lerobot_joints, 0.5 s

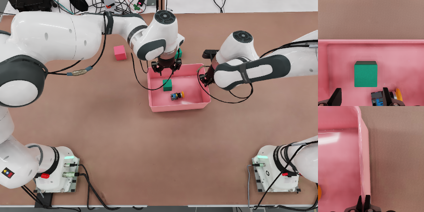R joints 25 8 11 -143 11 154 24, 383 -226 101, -1 11 -99, 6 -99 -11, 6. L joints -36 32 -20 -97 12 129 -64, 421 -13 157, 2 -5 -100, 7 -100 5, 58. Camera -57 19 935, 36 1 -93, 0 -100 -1
{"right_j1.pos": 25.0, "right_j2.pos": 7.8, "right_j3.pos": 11.4, "right_j4.pos": -143.1, "right_j5.pos": 10.7, "right_j6.pos": 153.9, "right_j7.pos": 23.9, "right_grip.pos": 6, "left_j1.pos": -35.6, "left_j2.pos": 32.2, "left_j3.pos": -20.0, "left_j4.pos": -96.6, "left_j5.pos": 12.3, "left_j6.pos": 128.8, "left_j7.pos": -63.9, "left_grip.pos": 65}

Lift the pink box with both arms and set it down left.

{"right_j1.pos": 25.7, "right_j2.pos": 9.5, "right_j3.pos": 10.7, "right_j4.pos": -142.0, "right_j5.pos": 8.5, "right_j6.pos": 153.9, "right_j7.pos": 26.9, "right_grip.pos": 0, "left_j1.pos": -25.8, "left_j2.pos": 15.1, "left_j3.pos": -24.1, "left_j4.pos": -126.0, "left_j5.pos": 2.2, "left_j6.pos": 144.2, "left_j7.pos": -54.0, "left_grip.pos": 66}
